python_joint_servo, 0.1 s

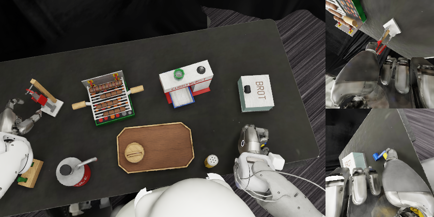R joints -10 -54 61 120 148 51 5, 357 -326 57, 29 -78 -56, -94 -35 0, 78, tips -53 -57 202, -50 -148 202, -17 -80 100, 3 -81 93, 21 -87 83. L joints 71 -72 -20 83 -43 -31 -12, 511 467 125, 54 -35 -77, 55 84 0, 58, tips -41 70 200, -41 141 201, -12 80 100, 8 81 93, 26 87 83. Camera 179 44 1070, 30 -3 -95, -9 -100 0
right.servo_j([-0.168, -0.944, 1.072, 2.091, 2.587, 0.884, 0.086])
right.gripper.move(0.078)
right.move_thumb(-0.053, -0.057, 0.202)
right.move_index(-0.050, -0.148, 0.202)
right.move_middle(-0.017, -0.080, 0.100)
right.move_ring(0.003, -0.081, 0.093)
right.move_little(0.021, -0.087, 0.083)
left.servo_j([1.240, -1.256, -0.353, 1.440, -0.757, -0.546, -0.216])
left.gripper.move(0.058)
left.move_thumb(-0.041, 0.070, 0.200)
left.move_index(-0.041, 0.141, 0.201)
left.move_middle(-0.012, 0.080, 0.100)
left.move_ring(0.008, 0.081, 0.093)
left.move_little(0.026, 0.087, 0.083)

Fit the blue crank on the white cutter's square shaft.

right.servo_j([-0.205, -0.889, 1.130, 2.025, 2.540, 0.807, 0.099])
right.gripper.move(0.080)
right.move_index(-0.050, -0.147, 0.202)
left.gripper.move(0.057)
left.move_thumb(-0.041, 0.070, 0.201)
